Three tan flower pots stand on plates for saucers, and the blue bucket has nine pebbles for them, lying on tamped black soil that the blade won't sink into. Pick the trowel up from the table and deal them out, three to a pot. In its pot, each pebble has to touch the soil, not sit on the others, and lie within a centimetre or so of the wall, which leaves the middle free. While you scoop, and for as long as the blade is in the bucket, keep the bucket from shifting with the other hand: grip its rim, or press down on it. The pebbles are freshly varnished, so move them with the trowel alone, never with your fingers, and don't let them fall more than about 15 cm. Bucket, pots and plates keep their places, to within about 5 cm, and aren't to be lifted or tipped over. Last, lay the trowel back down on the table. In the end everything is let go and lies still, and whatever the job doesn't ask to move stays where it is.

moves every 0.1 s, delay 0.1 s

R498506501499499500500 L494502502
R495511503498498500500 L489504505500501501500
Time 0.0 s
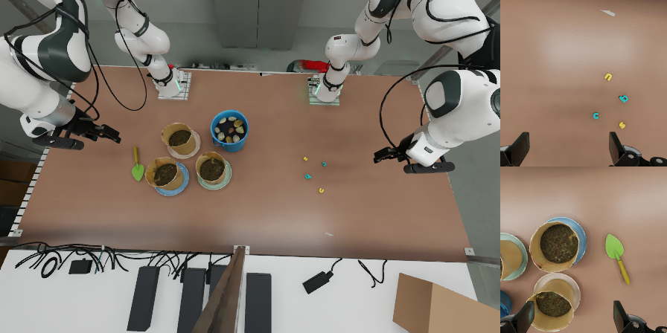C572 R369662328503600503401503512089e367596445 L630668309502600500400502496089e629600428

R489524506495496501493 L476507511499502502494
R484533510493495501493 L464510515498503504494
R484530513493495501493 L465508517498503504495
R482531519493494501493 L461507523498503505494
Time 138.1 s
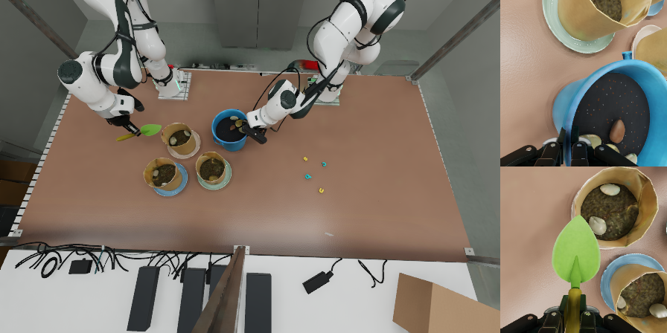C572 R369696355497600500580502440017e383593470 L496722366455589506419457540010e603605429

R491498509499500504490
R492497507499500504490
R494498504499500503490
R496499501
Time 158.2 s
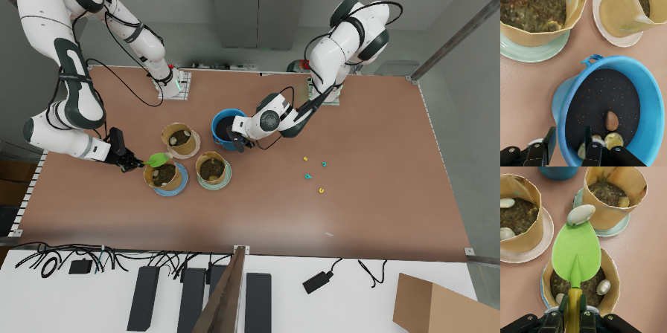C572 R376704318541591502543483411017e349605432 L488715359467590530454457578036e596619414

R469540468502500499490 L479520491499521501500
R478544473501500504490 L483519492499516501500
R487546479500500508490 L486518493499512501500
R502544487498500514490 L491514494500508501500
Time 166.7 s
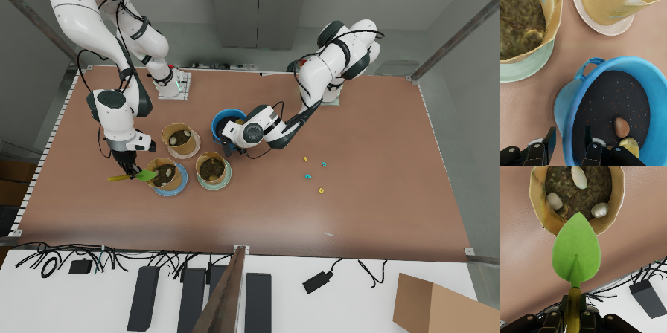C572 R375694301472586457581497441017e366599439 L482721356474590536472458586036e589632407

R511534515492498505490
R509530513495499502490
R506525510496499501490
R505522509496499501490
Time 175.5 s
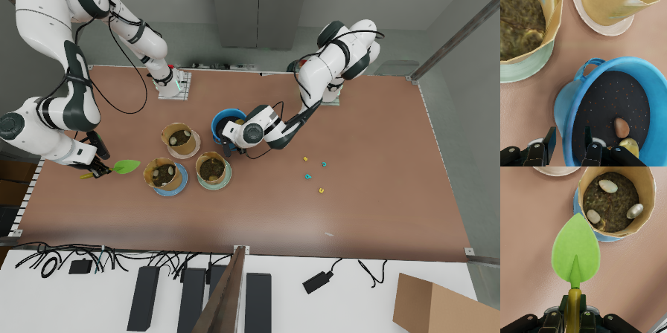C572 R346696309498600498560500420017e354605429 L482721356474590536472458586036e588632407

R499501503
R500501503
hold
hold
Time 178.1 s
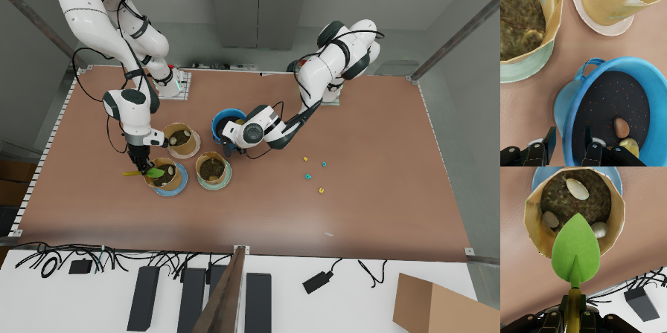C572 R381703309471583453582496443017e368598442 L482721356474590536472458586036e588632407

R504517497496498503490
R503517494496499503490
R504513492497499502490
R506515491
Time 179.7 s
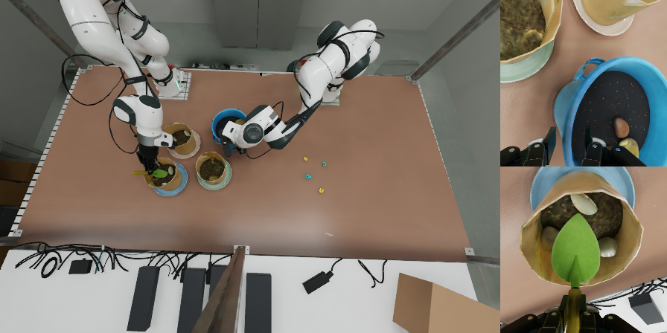C572 R381713311468580449582497443017e367599438 L482721356474590536472458586036e588632407

R505504489
R504503490
R503501492
R501500494
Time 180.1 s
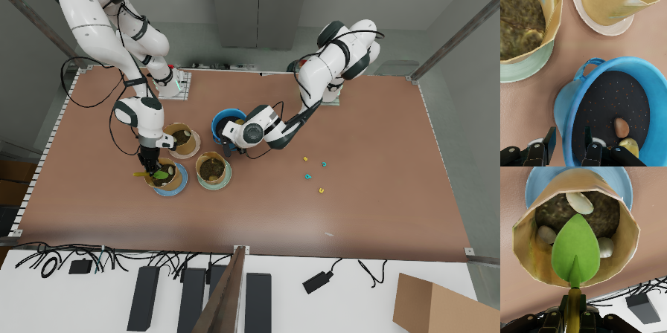C572 R382715310468580448583497445017e367600436 L482721356474590536472458586036e588632407

R500499498
hold
R499499502
R499498502
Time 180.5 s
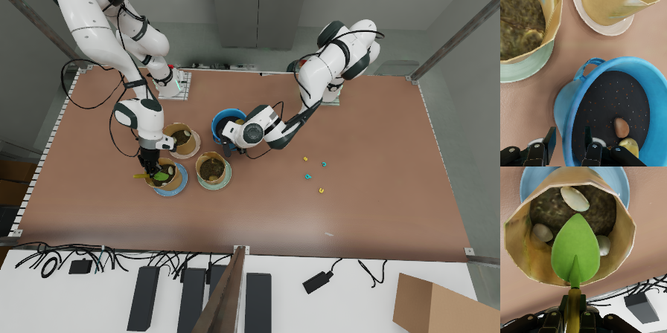C572 R382715308469579448583497445017e367601435 L482721356474590536472458586036e588632407

R499499502
R499499502
R499499502
R499499502
R499499502
R499499502
R499499502
R499498502
R499499502
R499499502
R499499502
R500499503
R501499505
R503498507
R505498509
R507498512500499499490
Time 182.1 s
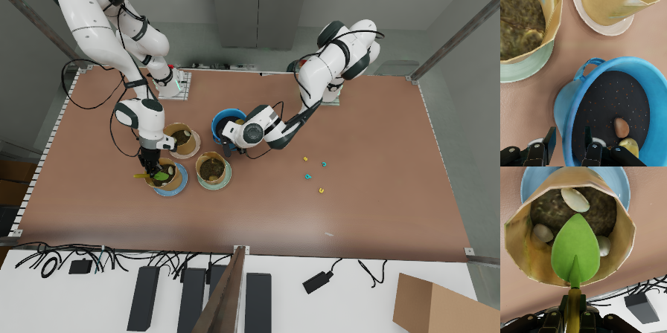C572 R383715308468579448583497445017e367601435 L482721356474590536472458586036e588632407

R508498513
R506498512
R507498512
R507498512
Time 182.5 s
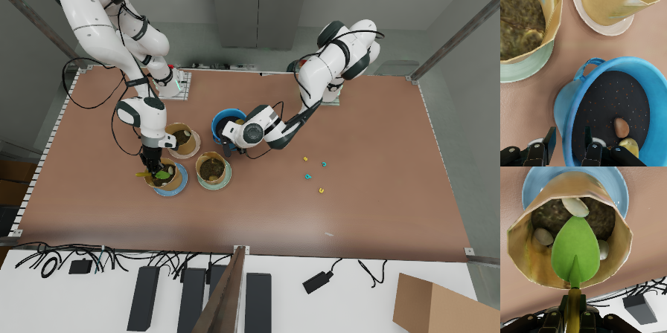C572 R384715310468579448584498445017e368600436 L482721356474590536472458586036e588632407

R507498511499500498490
R506498511
R506498510
R505498508
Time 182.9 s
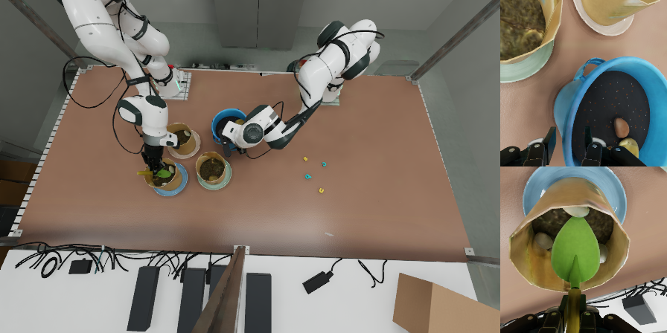C572 R386715312468579448584497445017e368600437 L482721356474590536472458586036e588632407

R504498506
R503498505
R502498505
R502498504
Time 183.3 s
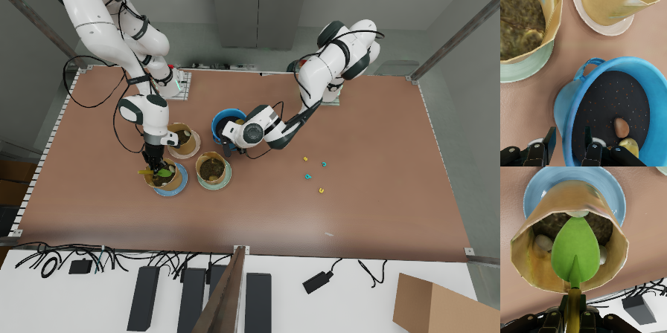C572 R386714313468579448584497445017e369599438 L482721356474590536472458586036e588632407

R502499503
R501499502
hold
hold
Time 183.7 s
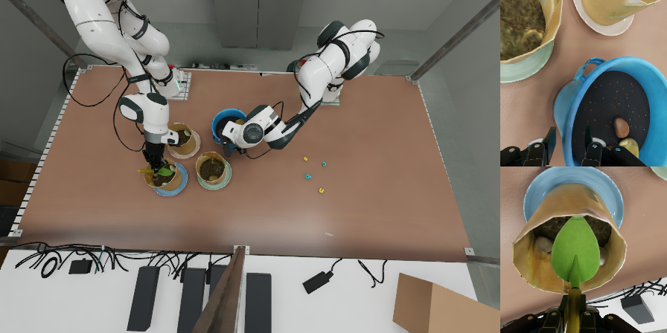C572 R387714314469579447584496445017e369599439 L482721356474590536472458586036e588632407

hold
hold
hold
hold
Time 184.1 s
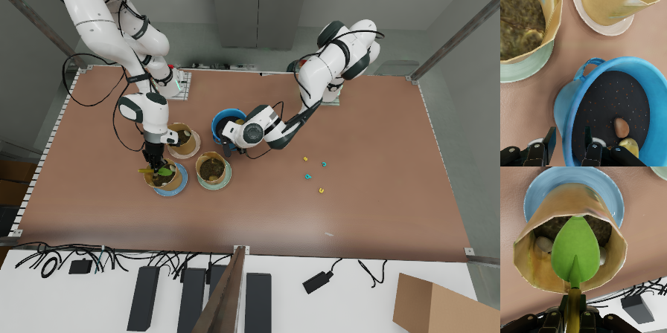C572 R387714314469579447584496445017e369599439 L482721356474590536472458586036e588632407

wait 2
R501501500
R502501501500499501490
R503501502
R503501503
R502500503499499501490
R501500502
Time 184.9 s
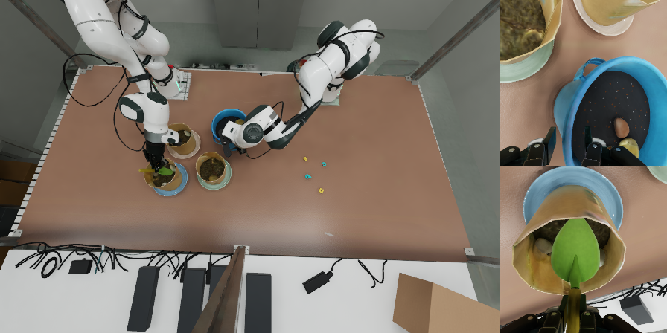C572 R388714314470579447584496446017e369599439 L482721356474590536472458586036e588632407

hold
hold
R499498500
R498497498
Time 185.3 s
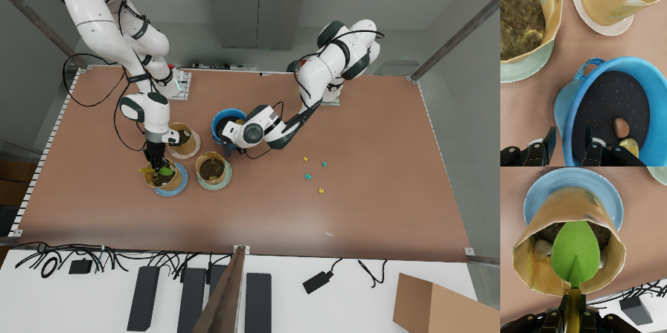C572 R388715315470579447584496446017e369599439 L482721356474590536472458586036e588632407

R496497496
R494496494
R491493490
R489491487500499499490
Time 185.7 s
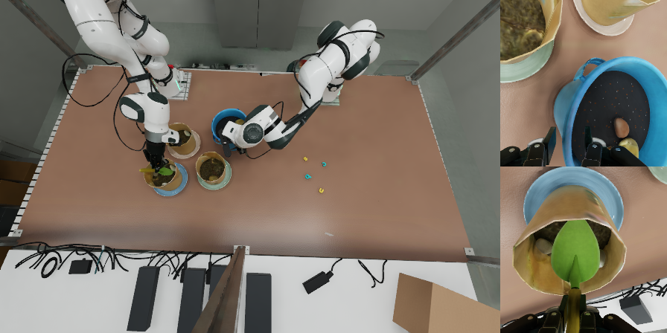C572 R387714314470579447584496446017e369599439 L482721356474590536472458586036e588632407

R486482482503499497490
R483474478506499496490
R479466476509500494490
R478462475510501492490
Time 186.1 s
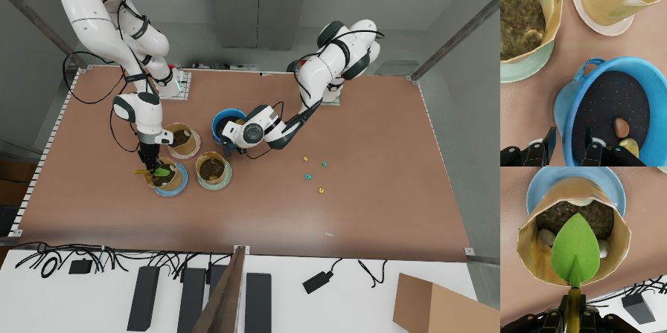C572 R383710311472581449584495446017e368598440 L482721356474590536472458586036e588632407

R472467480512504490490
R465474486514507490490
R460483493517509489490
R458489496518510488490
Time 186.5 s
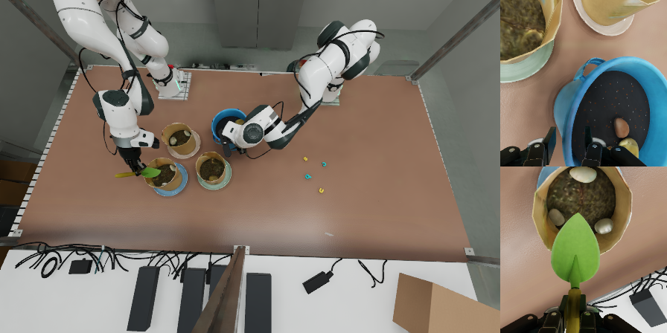C572 R373700307477589460580493440017e366598442 L482721356474590536472458586036e588632407

R471495496514507490490
R473498496514507488490
R476503496515507487490
R479505495514506487490
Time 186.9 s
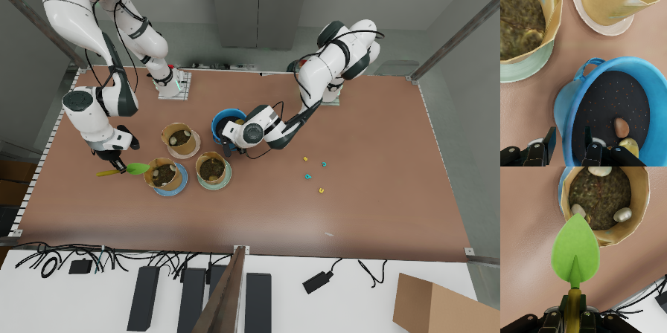C572 R360695309481595474572495431017e363598441 L482721356474590536472458586036e588632407

R480505491512505488490
R484507491511504488490
R488507492510503489490
R491507492509502489490
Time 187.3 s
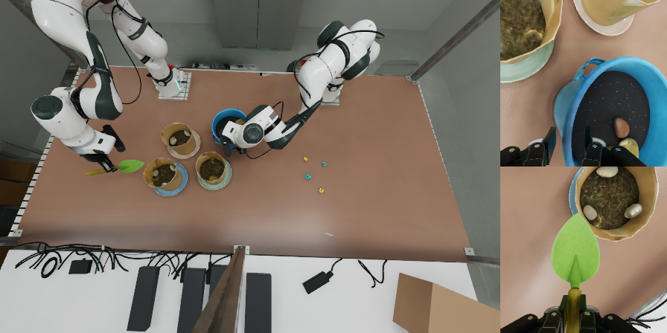C572 R352695311487598485565497424017e360600438 L482721356474590536472458586036e588632407

R494506491508501490490
R497506492507501491490
R498506492506500492490
R499506492506500492490
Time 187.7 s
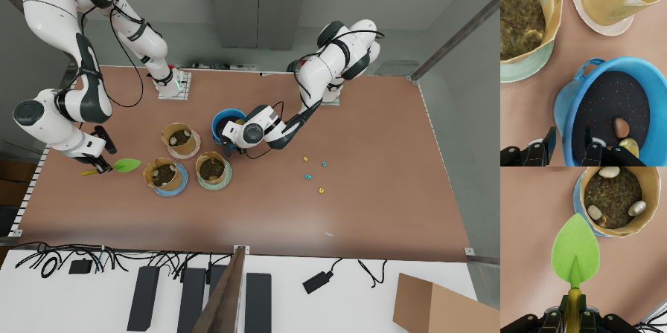C572 R348694311490599490562498421017e358601436 L482721356474590536472458586036e588632407

R498506493506500491490
R498506493505500491490
R500507492504499492490
R502507492503498493490
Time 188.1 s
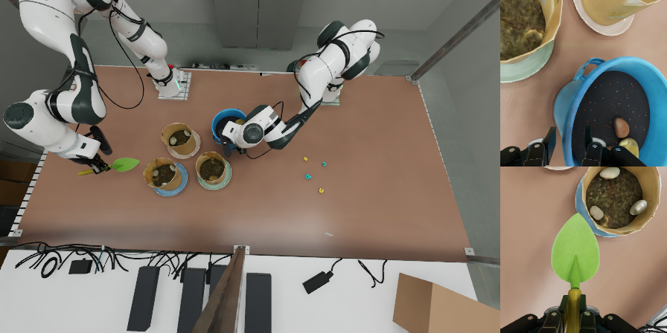C572 R345694312493600494560499420017e356602434 L482721356474590536472458586036e588632407

R506507492503497494490
R507507492503497494490
R507507493503497494490
R507507492503497494490
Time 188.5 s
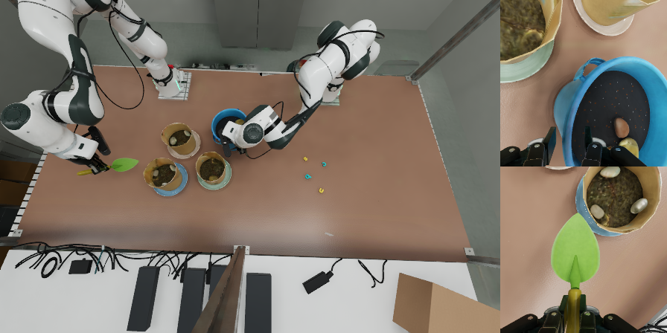C572 R345694312494600494559499420017e356602434 L482721356474590536472458586036e588632407

R506506491502498495490
R503504492501499497490
R502501494
R501498498
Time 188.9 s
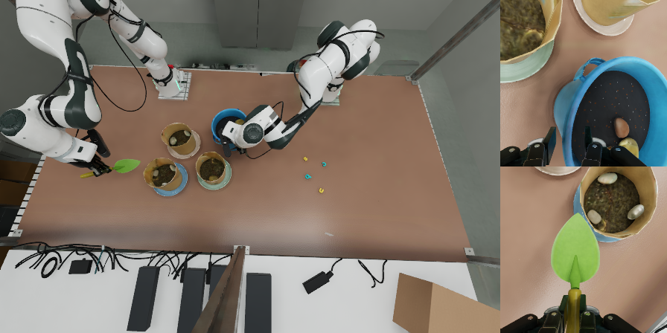C572 R346697310499600496561498421017e354604431 L482721356474590536472458586036e588632407

R501497500
R501496502
R500498503
R499499504
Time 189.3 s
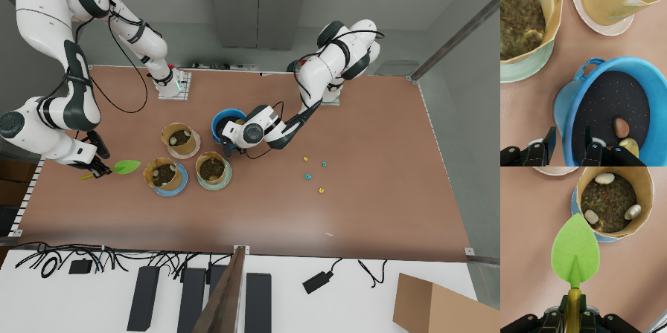C572 R347696309499600496561498421017e354605430 L482721356474590536472458586036e588632407

R498499504
R498499504
R499499504
R500499504
R500499504
R500499504
R500499504
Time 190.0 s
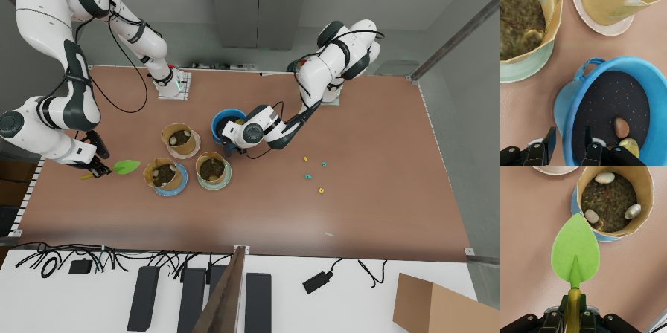C572 R346696309499600496561498421017e354605430 L482721356474590536472458586036e588632407

R500500503
R500501502
hold
hold
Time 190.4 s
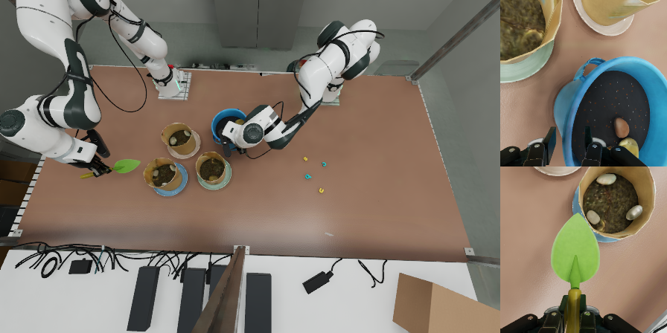C572 R346696310498600496561498421017e355604431 L482721356474590536472458586036e588632407

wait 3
R505498502 L500502501
R510497506498502500490 L499503501
R521494514497505500490 L499504501
R531492522496507500490 L499505502
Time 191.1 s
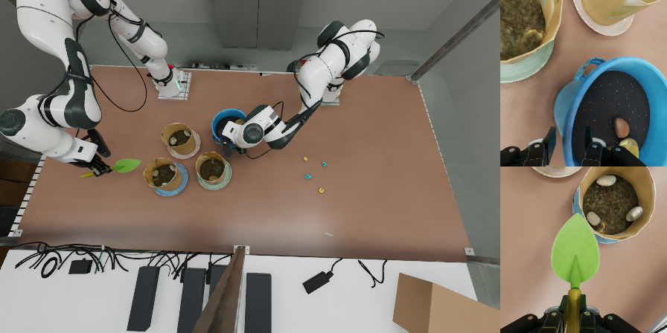C572 R347696311499600496560498420017e355604432 L482721356474590536472458586036e588632407

R531492523496506501490 L499506502
R534492527496507501490 L499506502
R536493529496507502490 L499507502
R538494530496508502490 L499507501
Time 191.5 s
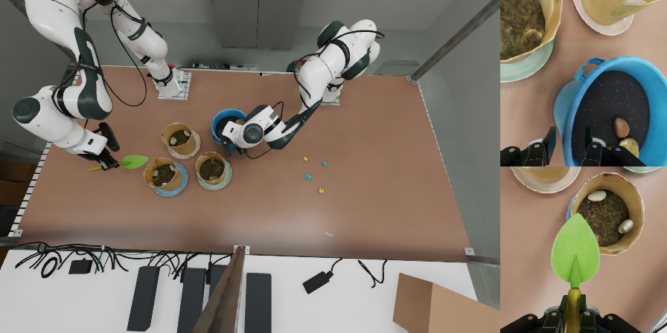C572 R356694316499600493555495417017e360599439 L482721356474590536472458586036e588632407

R530495524496507502490 L499506501
R531496524496507501490 L498506501
R532496525495507501490 L498506501
R537496527495508501490 L498505501
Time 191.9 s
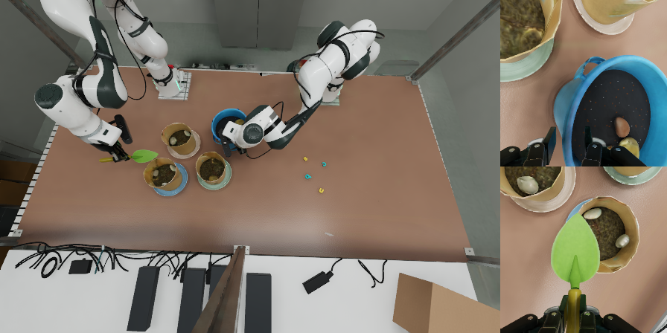C572 R366693324497599490549493413017e366596447 L482722357475590536472457586036e588632407

R531496522496506502490 L498505500
R533495523496506502490 L497504499500499501464
R534494524495506502490 L497503499500499501464
R538494525495507502490 L498502499500499501465
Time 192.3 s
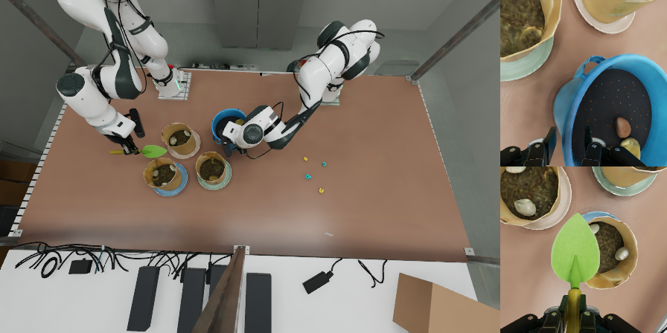C572 R376692331495599487542491410017e371594455 L482723357475590536472458586027e588632407

R531494521496506502490 L498500500500500501481
R533494522496506502490 L499500500500500500490
R535493522495506501490 L499500500500500500491
R539493524495507501490 L499500500500499500491
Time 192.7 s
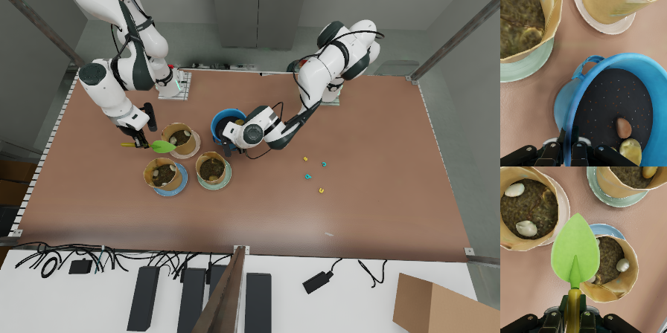C572 R386692338493599485536489407017e376593463 L482723357474590536472458586010e588632407

R532494519495505502490
R533493520495505502490
R535493521495506502490
R540493523495507502490
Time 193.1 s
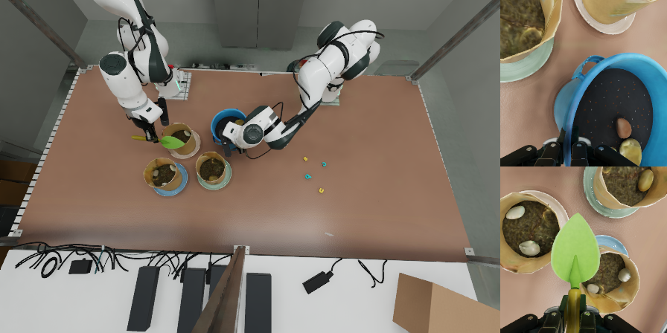C572 R396691344490598483530486406017e379593469 L482723357474590536472458586010e588632407

R534493519496505502490
R535492520496505502490
R535492521496506502490
R539492524496507503490
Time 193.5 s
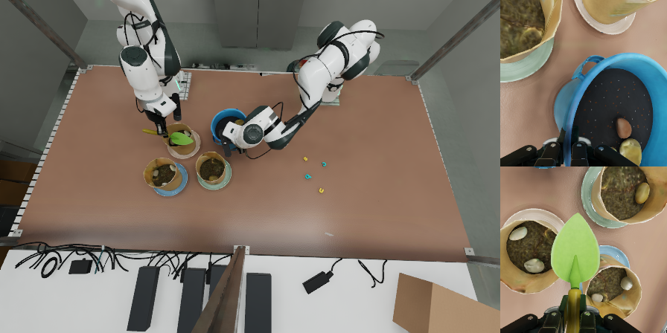C572 R406691350488597480524484404017e382593475 L482723357474590536472458586010e588632407

R533492520497505503490e504502515
R534492522497505503490e503502514
R535491522496505503490
R538491522496506504490
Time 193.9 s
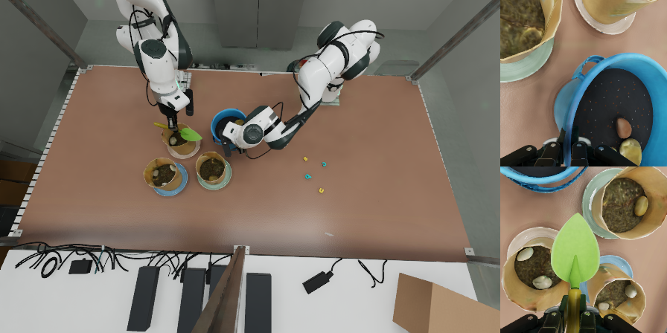C572 R417691357486597479518482403017e384594479 L482723357474590536472458586010e588632407

R530491517496504505490
R531490517496504506490
R533488517496505506490
R539486518496506505490
